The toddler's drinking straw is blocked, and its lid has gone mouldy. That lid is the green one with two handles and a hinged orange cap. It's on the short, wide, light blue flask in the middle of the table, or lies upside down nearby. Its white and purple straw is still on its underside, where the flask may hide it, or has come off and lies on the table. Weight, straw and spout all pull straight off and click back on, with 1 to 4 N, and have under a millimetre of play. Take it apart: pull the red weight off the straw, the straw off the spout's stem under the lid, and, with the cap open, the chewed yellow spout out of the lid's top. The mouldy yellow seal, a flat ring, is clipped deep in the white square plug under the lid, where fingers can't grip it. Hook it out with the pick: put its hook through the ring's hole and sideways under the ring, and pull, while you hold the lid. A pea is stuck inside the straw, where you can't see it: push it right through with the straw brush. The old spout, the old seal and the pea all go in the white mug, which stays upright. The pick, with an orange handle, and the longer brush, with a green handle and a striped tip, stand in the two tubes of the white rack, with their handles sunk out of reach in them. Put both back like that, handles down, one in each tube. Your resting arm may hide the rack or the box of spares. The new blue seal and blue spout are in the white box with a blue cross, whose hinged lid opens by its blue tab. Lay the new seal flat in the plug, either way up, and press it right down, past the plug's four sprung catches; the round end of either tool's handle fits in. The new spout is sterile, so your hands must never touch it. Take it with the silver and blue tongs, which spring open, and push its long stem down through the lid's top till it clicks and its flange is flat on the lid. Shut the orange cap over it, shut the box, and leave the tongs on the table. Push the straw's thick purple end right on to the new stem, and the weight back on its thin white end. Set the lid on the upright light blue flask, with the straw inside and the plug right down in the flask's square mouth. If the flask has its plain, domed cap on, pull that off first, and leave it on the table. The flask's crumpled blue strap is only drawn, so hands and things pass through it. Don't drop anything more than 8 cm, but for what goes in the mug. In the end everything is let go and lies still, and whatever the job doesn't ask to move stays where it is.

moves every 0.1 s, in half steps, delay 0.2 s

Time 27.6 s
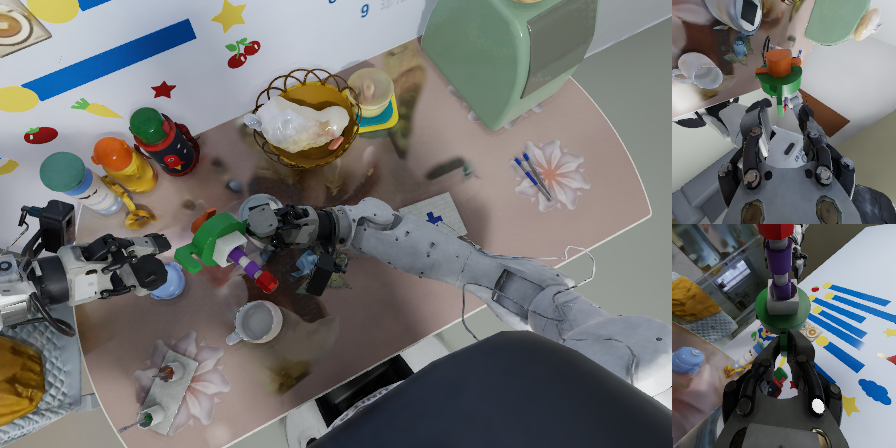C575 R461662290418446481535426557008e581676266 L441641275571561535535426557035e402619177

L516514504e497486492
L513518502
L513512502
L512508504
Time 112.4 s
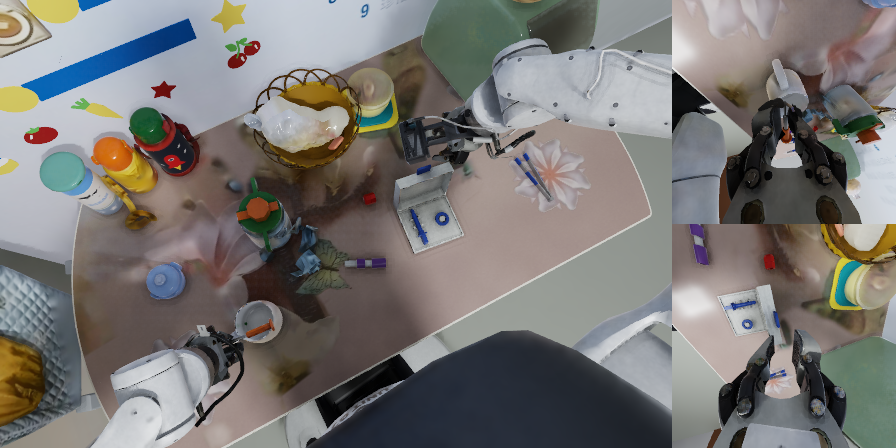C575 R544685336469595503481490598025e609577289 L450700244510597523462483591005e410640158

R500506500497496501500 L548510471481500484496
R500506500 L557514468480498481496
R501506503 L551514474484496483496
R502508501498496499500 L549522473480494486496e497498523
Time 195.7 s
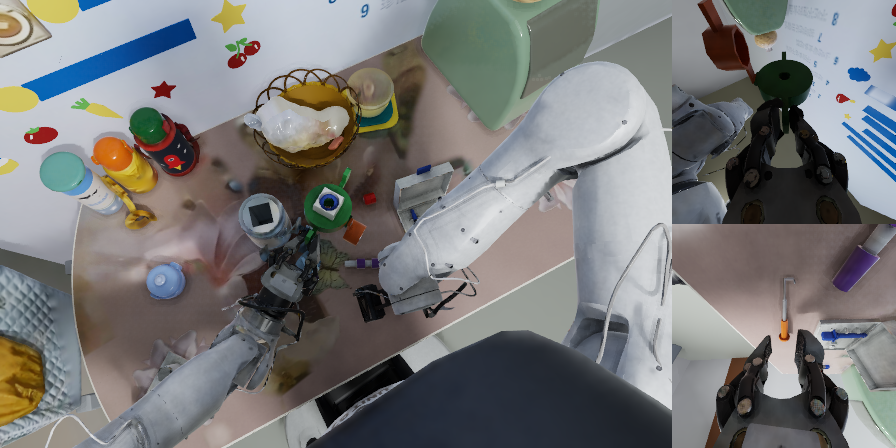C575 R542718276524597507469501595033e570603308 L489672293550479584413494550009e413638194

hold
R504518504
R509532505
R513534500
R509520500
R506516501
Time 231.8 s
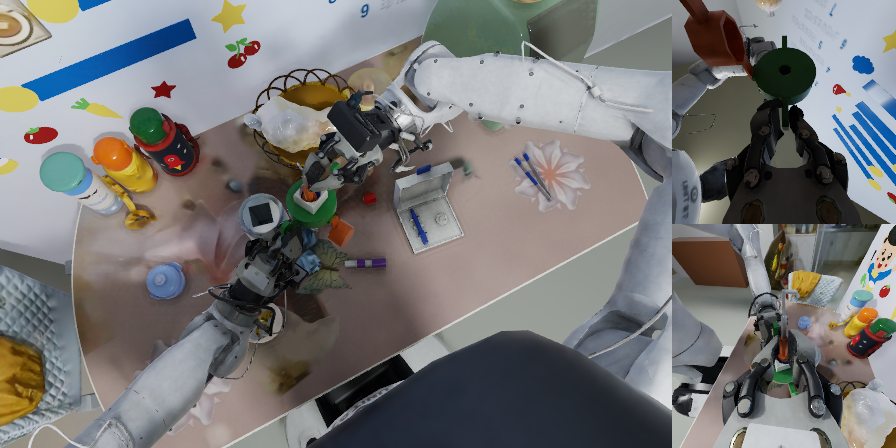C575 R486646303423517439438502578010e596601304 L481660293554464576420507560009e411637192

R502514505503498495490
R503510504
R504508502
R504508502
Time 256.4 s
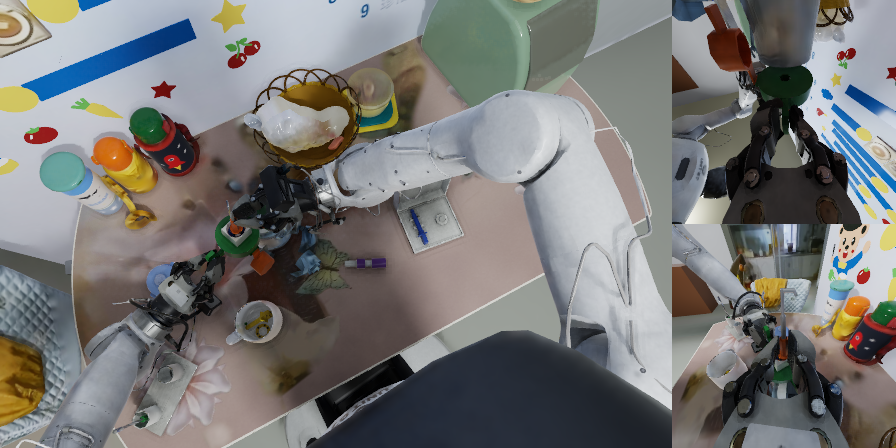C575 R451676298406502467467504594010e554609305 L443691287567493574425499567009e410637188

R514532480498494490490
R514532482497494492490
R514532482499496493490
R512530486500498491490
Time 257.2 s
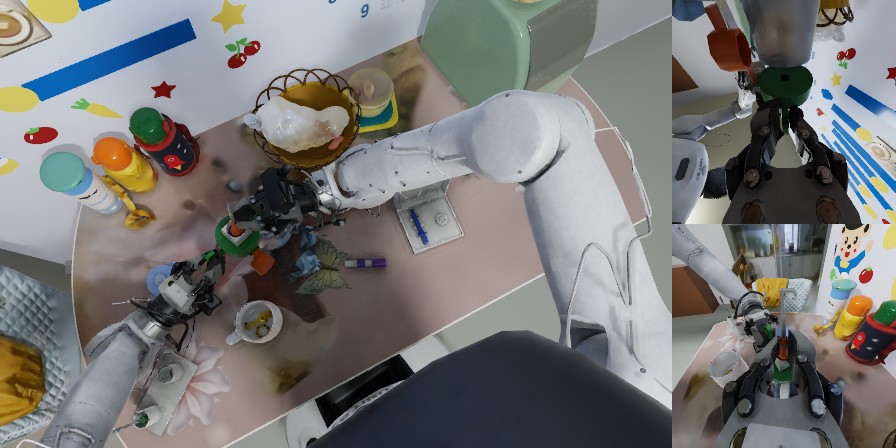C575 R451676297406502466466504594010e554609305 L443691287567493574425499567009e410637188

R512530486500496491490
R511530488500496491490
R511530488500496491490
R511530488500498491490
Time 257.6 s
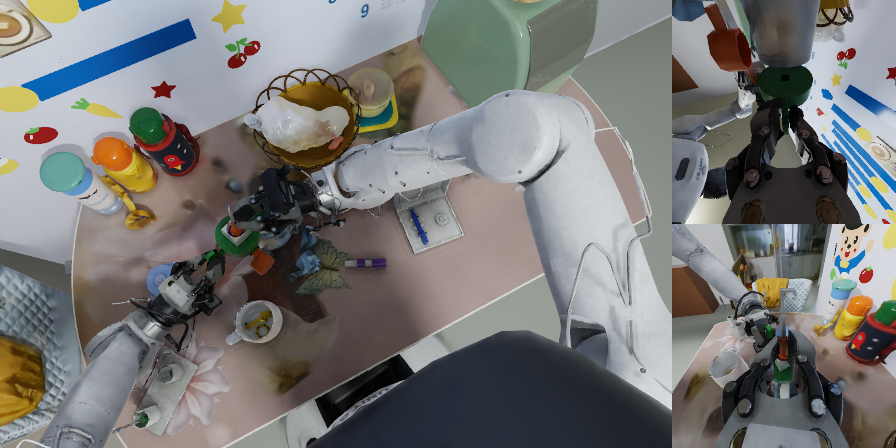C575 R451676297406502466466504594010e554609305 L443691287567493574425499567009e410637188

R511530488502498492490
R511530488502498492490
R513528488500496491490
R513528488500496491490
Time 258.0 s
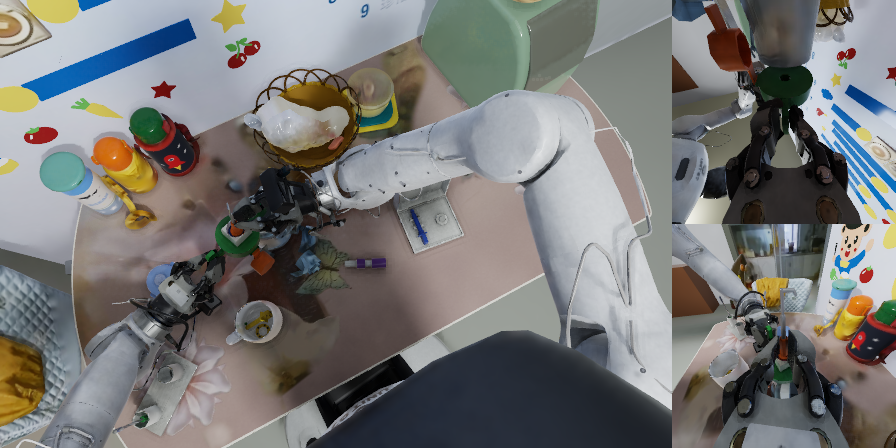C575 R451676297406502466466504594010e554609305 L443691287567493574425499567009e410637188

R512528490500498491490
R512528490501498494490
R512528490501498494490
R512528490499498493490
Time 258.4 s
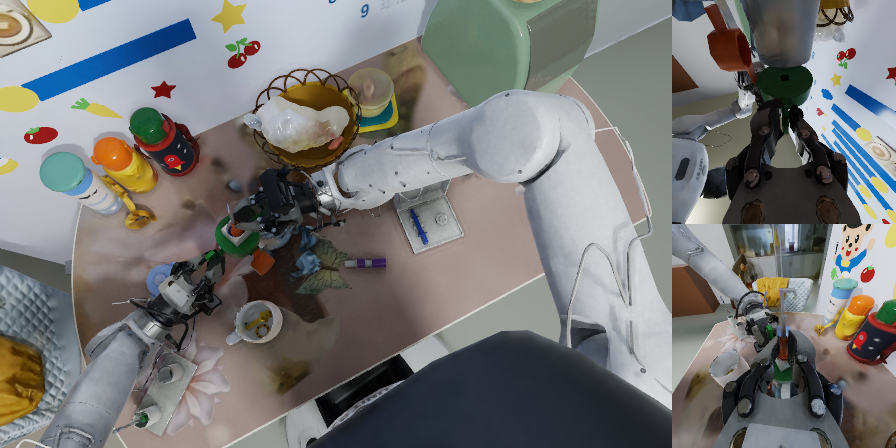C575 R451676297406502466466504594010e554609305 L443691287567493574425499567009e410637188

R512528490500498491490
R512528490500498491490
R512528490499498493490
R512528490499498493490
R512528490499498493490
R512528490500498491490
R512528490500496491490
R507518495499496493490
R503504504
R502494505
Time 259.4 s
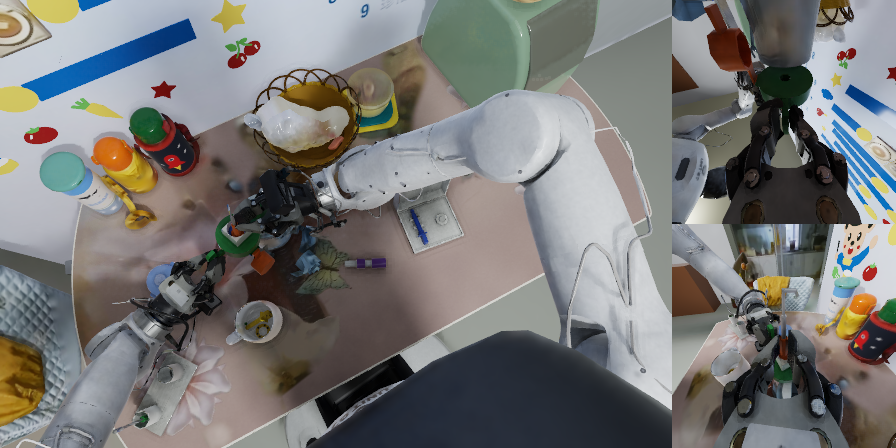C575 R451677296406503465465505594010e554609305 L443691287567493574426499567009e410637188

R500482509
R502468510
R503456508 L498504499
R508448511 L498504499
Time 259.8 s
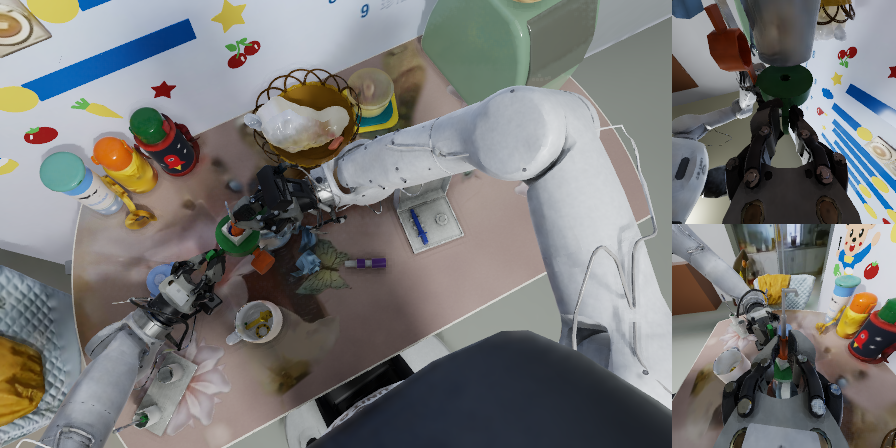C575 R451675297407505464465506593010e555606305 L444691287567493574426499567009e410637188

R512444513
R515438519 L498498499
R517434520 L498494499
R513446518e540470500 L496478498
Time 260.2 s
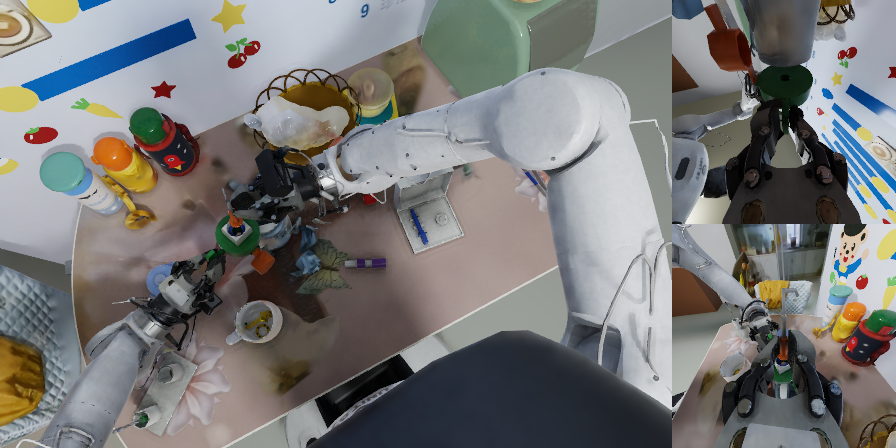C575 R453665300407505464464506593010e559599306 L444691287567493574426499567009e410637188

R512460513e533480501 L496468498503502504493
R505476503 L492462494510504512493
R501488498 L488464489516504517493
L484470487520504522493
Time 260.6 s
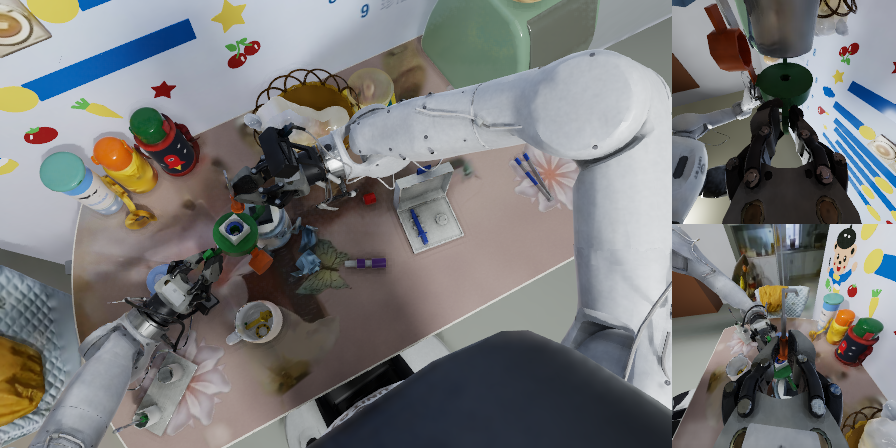C575 R455656303407506465465506593010e565594305 L443687286568494573426497568009e408634186

L484478487521504524493
L489484490515502519493
L490488493517504520493e496498487
L492490494520506526493e498500490
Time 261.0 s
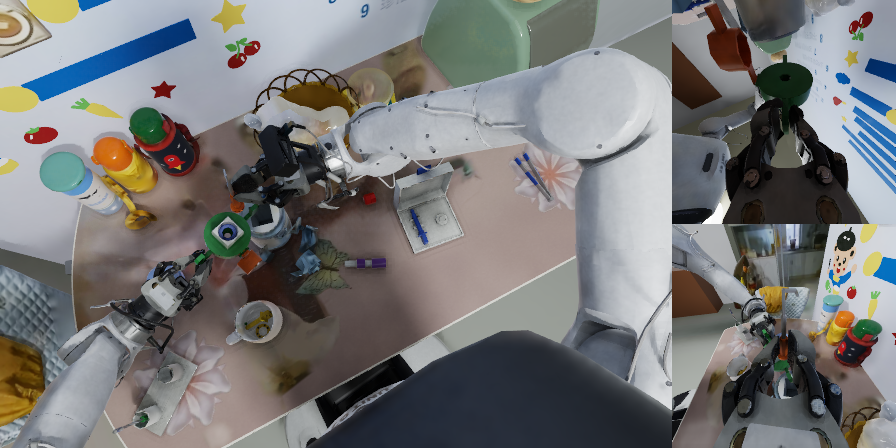C575 R455655303407505464465506593010e565593305 L441682284571495571430477568009e406630184

L487490498524502528493
L490492497524504528493
L494492499524506528493
L491494500526506529493
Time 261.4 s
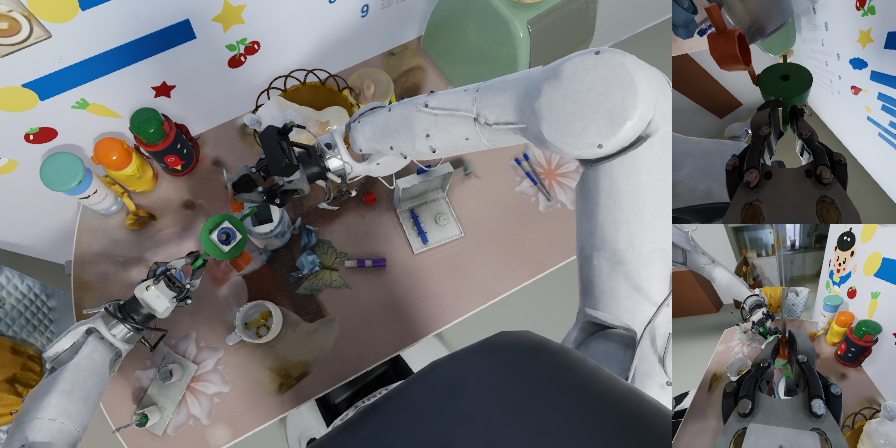C575 R455655303407505464465506593010e565593305 L440680282574498567439455565009e405630183

L494494499526506529493
L494494499524504528493
L494494499524504528493
L492494498523506530493
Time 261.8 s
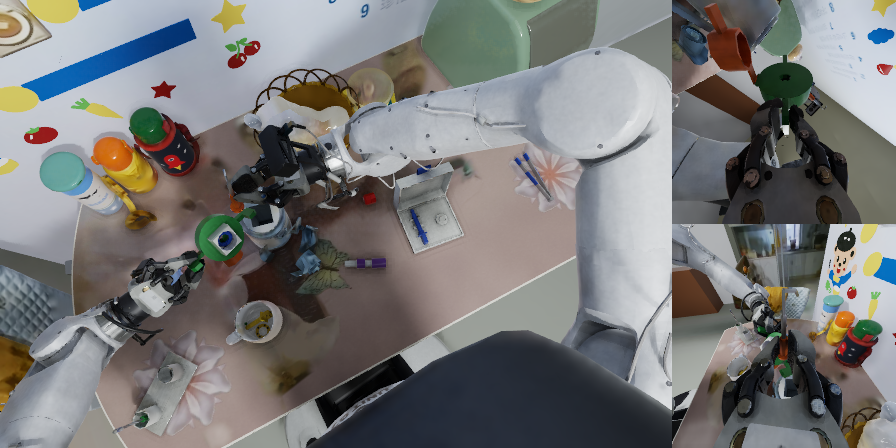C575 R455655303407505464465506593010e565593305 L439680282577502564454432557009e405628184

L496496500513504518493e500502491
L497496501504500504493e500508491
hold
hold
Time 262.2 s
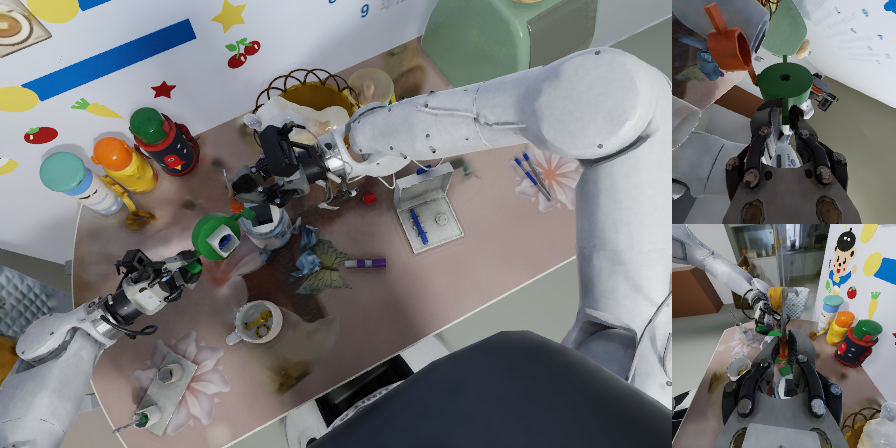C575 R455655303407505464465506593010e565593305 L438679282578506562468419549009e405627183

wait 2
L500502500490498488493
L504504502480496477493
L506508501476494472493
L506506501476494472493
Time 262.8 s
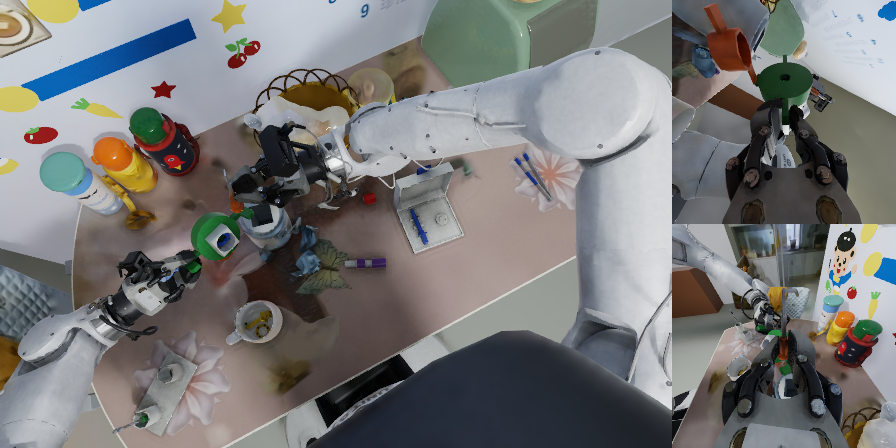C575 R455655303407505464465506593010e565593305 L438679282578504563462424552009e405628182

L507506499476496472493
L506506501477496470493
L508506502477494470493
L508508502476494472493e505520487
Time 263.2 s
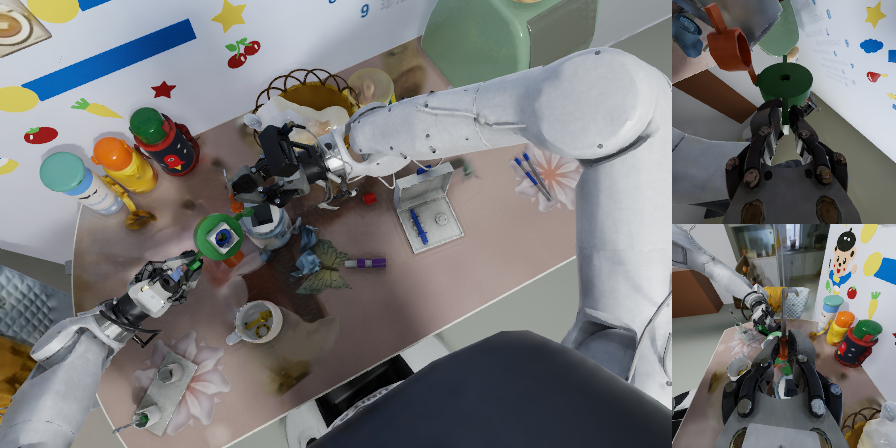C575 R455655303407505464465506593010e565593305 L438679282575499566445444562009e405630182

L508508502476496472493e505520487
L507508504477494470493
L512516508476494472493
L519522512476496472493
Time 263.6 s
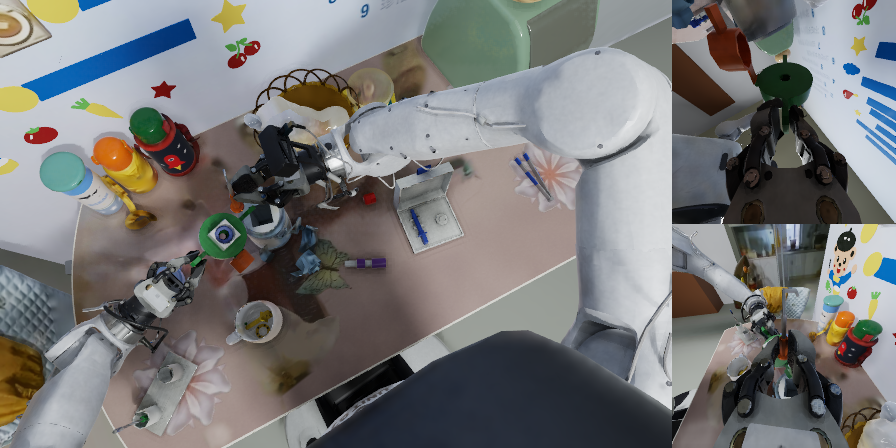C575 R455655303407505464465506593010e565593305 L439681283572496570433468567009e406633180

L521526513480496474493
L518530514482496478493
R496510498498500499490 L512532508489498486493
R491520495495500497490 L507528504495500493493
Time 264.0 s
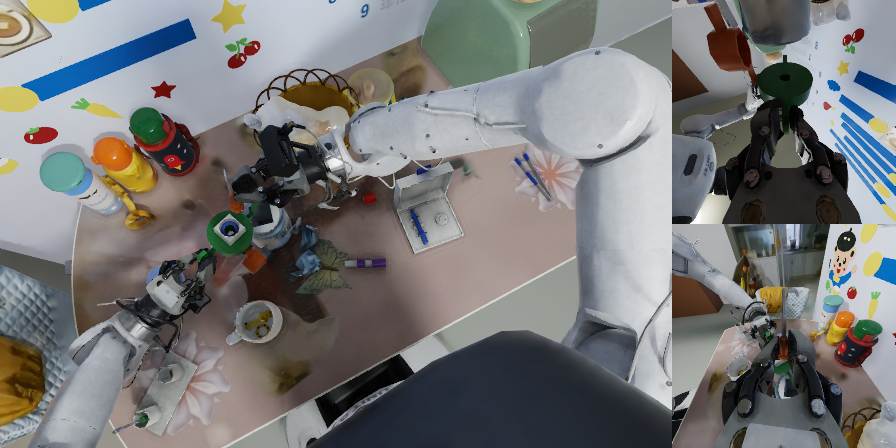C575 R455655303407505464465506593010e565593305 L442685286568493573426493567009e408636181

R487536491488500496490 L502524501
R484544487486498497490 L502520501
R484546487486498497490 L503516499
R485538490490500497490 L503510499
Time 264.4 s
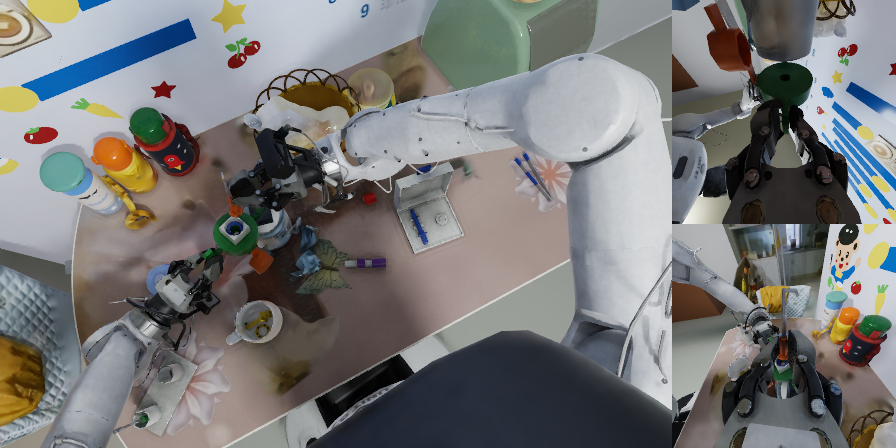C575 R454659302407505464464511593010e563596306 L443689287567493574426499567009e410640184

R490526493495500497490 L503506499
R494522495
R495522497
R496520498497500501490
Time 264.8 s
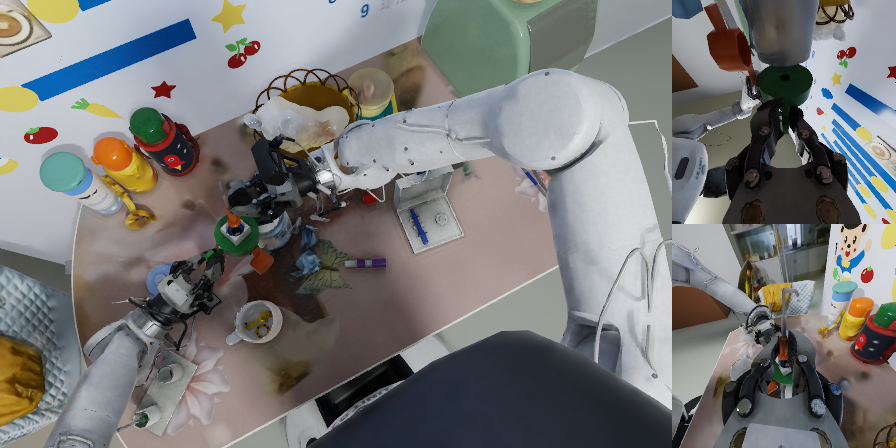C575 R451665300407504463464517592010e559602306 L443691287567493574426499567009e411641184

R496514498
R497514496
R497514496
R496516498
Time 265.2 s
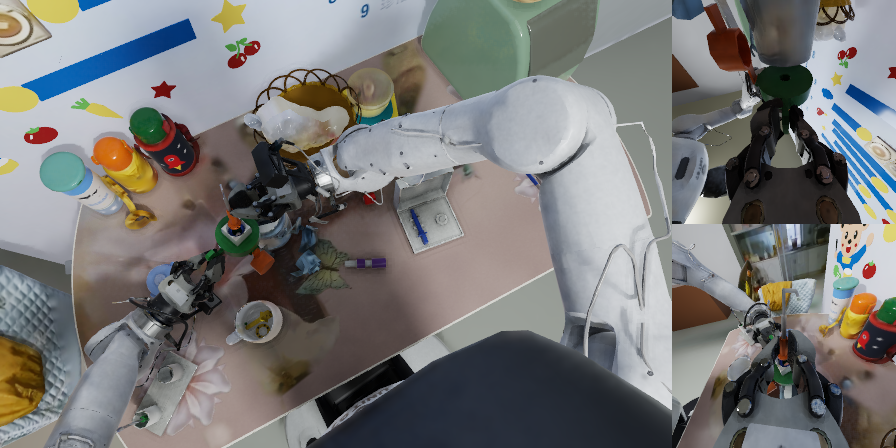C575 R451669300407503463464518592010e557605306 L443691287567493574426499567009e411641184

R496516498
R498512499
R498506499
hold
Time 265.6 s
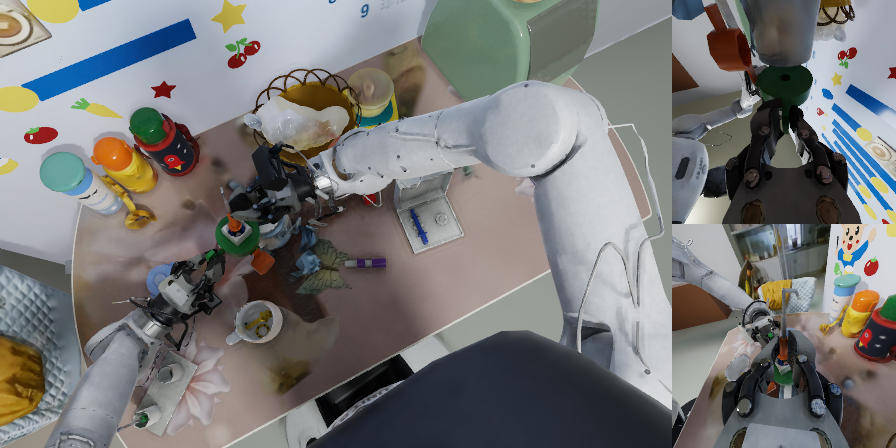C575 R451671300407503463464518591010e556606306 L443691287567493574426499567009e411641185

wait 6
R500506500
R500512500504500500490
R501512498
R500510500
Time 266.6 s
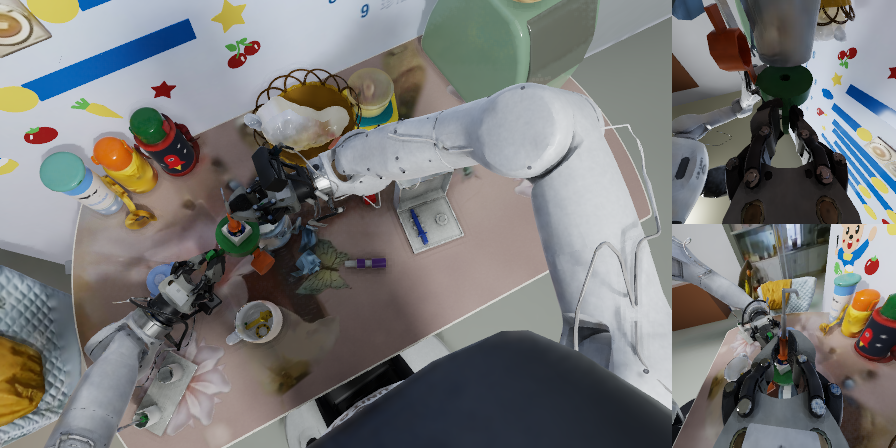C575 R450672300407503463464518592010e556607306 L443691287567493574426499567009e411641185

R499512502502502501490
R498514504
R499512502
R498506504
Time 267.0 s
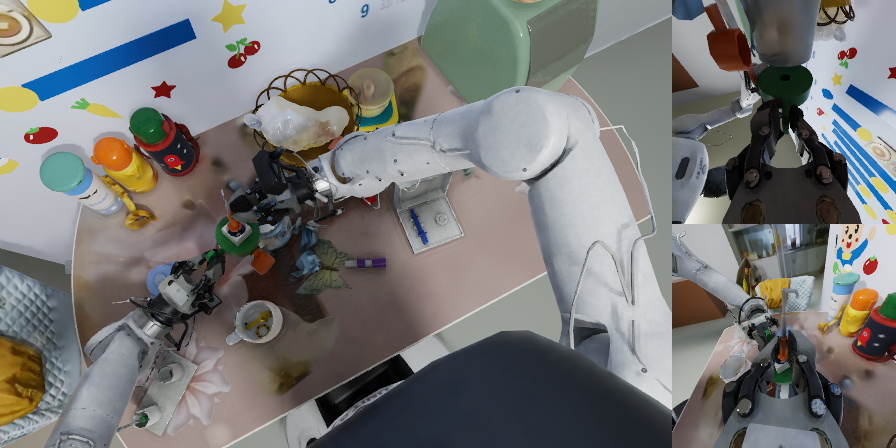C575 R450674300407504464465516592010e555609306 L443691287567493574426499567009e411641185

R501502503
hold
hold
hold
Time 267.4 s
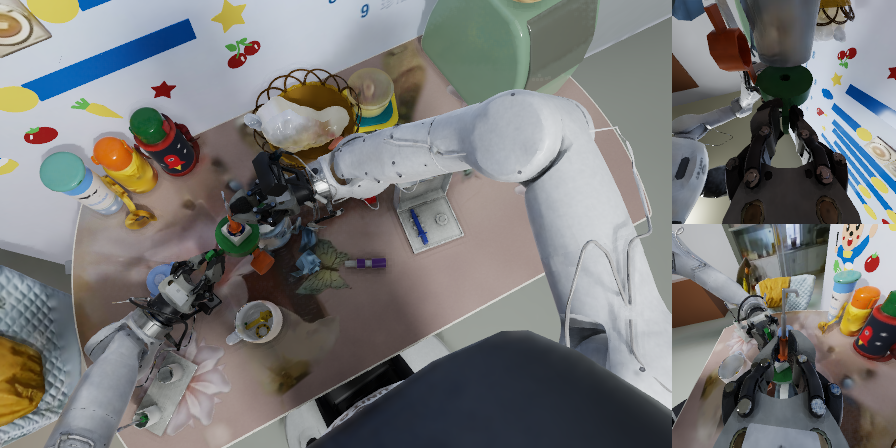C575 R450675300407504464465516592010e555610306 L443691287567493574426499567009e411641185

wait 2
R501502503
R498504504
R498506504
R498508504
R498506504
R498504504
R500504504
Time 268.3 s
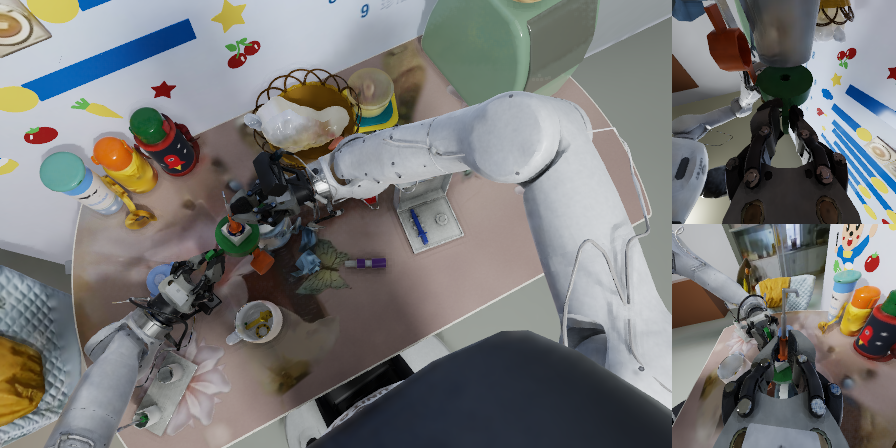C575 R450676300407503463464516592010e555611306 L443691287567493574426499567009e411641185

R501504503
R499504502
R499504502
R501504503
R501504503
R502508501
R504514497
R504516496
R506520492
R509522491
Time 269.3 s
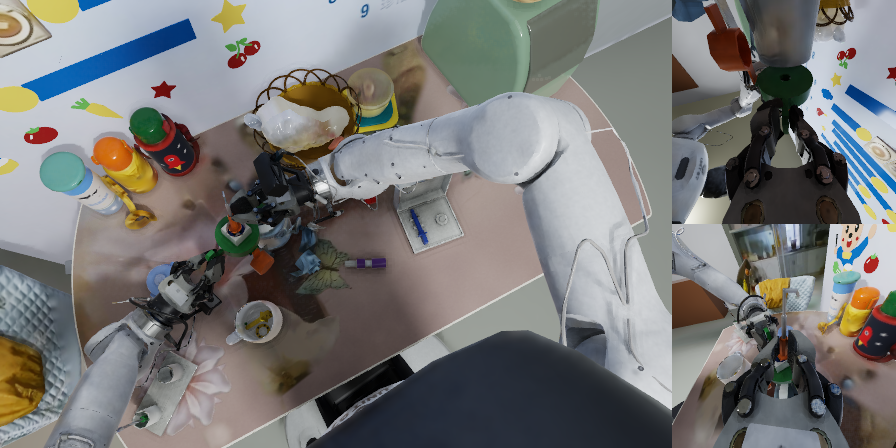C575 R450676300407502464465516592010e554611306 L443691287567493574426499567009e411641185

R511524488
R513526484
R516528481501498494490
R517530480499496493490
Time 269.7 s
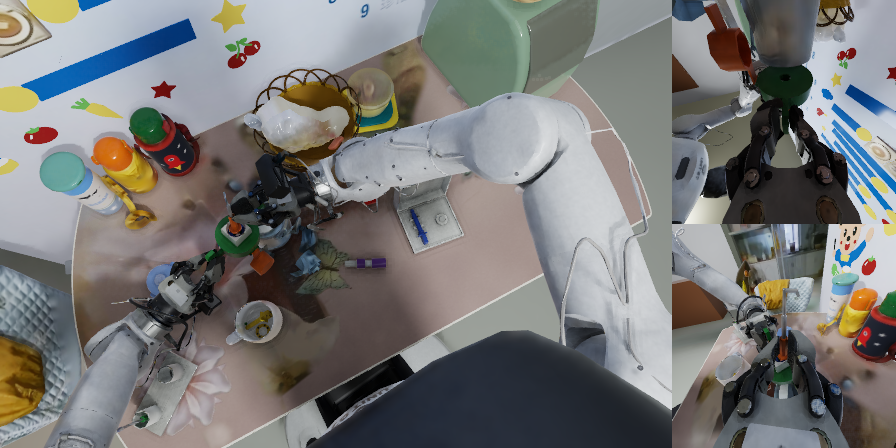C575 R450676300406501465465515593010e555611306 L443691287567493574426499567009e411641184

R519532476499496493490
R517532480499496493490
R515532479497494492490
R512530486500496491490
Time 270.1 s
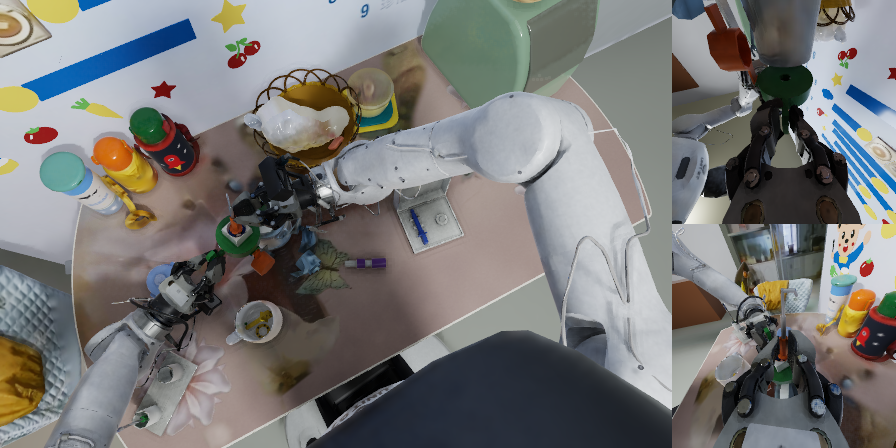C575 R451676299406500466466514593010e555611306 L443691287567493574426499567009e411641184

R511530488500496491490
R509524491501498494490
R510524494501498494490
R510524494501498494490
